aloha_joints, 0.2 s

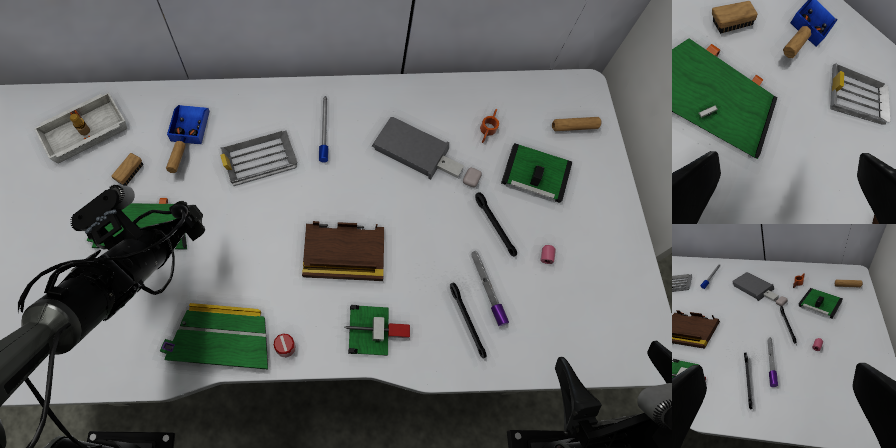R joints 5 0 -31 2 63 -5, 103 -291 258, 87 15 -46, 16 -99 -3, 100. L joints -9 82 -32 40 7 -79, 324 257 107, 65 -8 -76, 39 -82 42, 100. Camera 9 2 853, 40 0 -92, -1 -100 -1
[-0.156, 1.430, -0.550, 0.703, 0.121, -1.380, 1.00, 0.080, 0.005, -0.536, 0.029, 1.101, -0.079, 1.00]

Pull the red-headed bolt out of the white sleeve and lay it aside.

[-0.209, 1.459, -0.600, 0.572, 0.270, -1.456, 1.00, 0.080, 0.005, -0.536, 0.029, 1.101, -0.079, 1.00]
